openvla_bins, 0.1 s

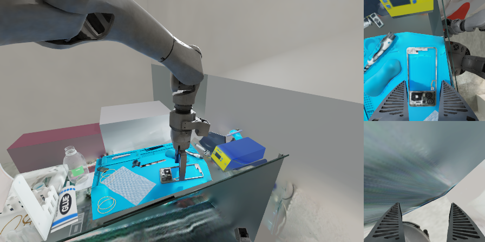R 245 636 708, -2 61 79, 100 2 1, 119. L -10 184 573, -6 92 39, 20 40 -90, 84. Base. Camera 436, 1 -91 -40

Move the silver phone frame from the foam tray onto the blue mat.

128 128 128 128 128 128 252 128 118 123 128 128 128 212 128 128 128
